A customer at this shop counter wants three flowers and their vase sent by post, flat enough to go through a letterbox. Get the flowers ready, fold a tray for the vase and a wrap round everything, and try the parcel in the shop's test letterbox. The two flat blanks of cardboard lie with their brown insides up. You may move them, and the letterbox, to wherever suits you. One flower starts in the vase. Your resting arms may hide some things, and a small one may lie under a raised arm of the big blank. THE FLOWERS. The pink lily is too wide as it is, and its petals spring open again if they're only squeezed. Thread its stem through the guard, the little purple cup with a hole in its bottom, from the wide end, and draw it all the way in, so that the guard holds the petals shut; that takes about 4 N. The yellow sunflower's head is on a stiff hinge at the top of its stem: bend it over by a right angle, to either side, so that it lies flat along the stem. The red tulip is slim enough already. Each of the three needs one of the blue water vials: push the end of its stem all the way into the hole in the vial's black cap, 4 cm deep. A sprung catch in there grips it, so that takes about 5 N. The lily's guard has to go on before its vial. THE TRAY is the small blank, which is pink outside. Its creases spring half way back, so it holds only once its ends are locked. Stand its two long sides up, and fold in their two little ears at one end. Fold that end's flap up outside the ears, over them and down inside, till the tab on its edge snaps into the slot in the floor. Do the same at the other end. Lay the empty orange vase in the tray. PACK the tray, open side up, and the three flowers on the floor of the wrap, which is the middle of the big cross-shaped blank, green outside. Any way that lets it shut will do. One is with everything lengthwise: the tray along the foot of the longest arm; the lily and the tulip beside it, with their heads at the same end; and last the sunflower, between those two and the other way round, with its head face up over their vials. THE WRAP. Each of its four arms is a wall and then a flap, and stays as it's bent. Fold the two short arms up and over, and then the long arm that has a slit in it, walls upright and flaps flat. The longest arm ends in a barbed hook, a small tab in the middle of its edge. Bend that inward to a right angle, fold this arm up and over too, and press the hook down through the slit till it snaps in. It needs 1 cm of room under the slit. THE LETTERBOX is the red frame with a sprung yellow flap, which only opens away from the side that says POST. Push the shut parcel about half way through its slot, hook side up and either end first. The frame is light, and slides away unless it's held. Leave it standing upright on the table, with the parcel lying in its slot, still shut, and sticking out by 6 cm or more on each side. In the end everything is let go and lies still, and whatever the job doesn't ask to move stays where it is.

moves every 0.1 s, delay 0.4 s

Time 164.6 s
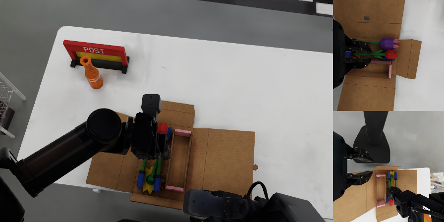C569 R519702256460591507517500599035e607637209 L497724298517598500598483492018e420640255

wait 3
L498476500
L496452500
L488462515509498500500
L479483526517496501500
L483496514511497501500
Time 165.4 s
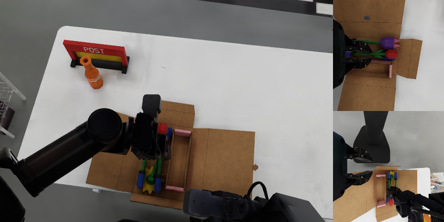C569 R519702256460591507517500599035e607637209 L497723297517599498598483491018e420640255

L485496513510497501500
L479494523515496502500
L483496515510497502500
L485496513510497501508
L479494522516496502508
